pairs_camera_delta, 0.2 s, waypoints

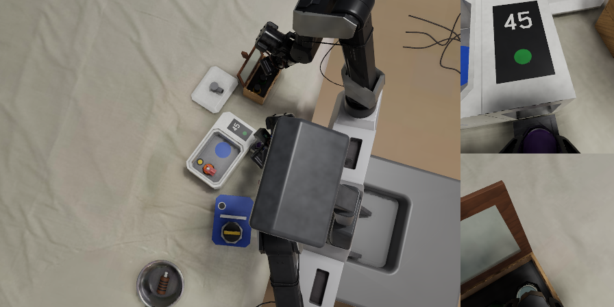R 131 -280 1033, -18 -12 98, 86 -50 10, 20. L 93 -22 1018, -27 -12 96, 72 -68 12, 23. Camera 1062, 0 -18 -98

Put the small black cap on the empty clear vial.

R: position x=-4 y=+8 z=+3 rotation rx=+0.0 ry=+0.0 rz=-0.1 grip=-14 | L: position x=+0 y=+0 z=+0 rotation rx=+0.1 ry=+0.0 rz=+0.0 grip=-12
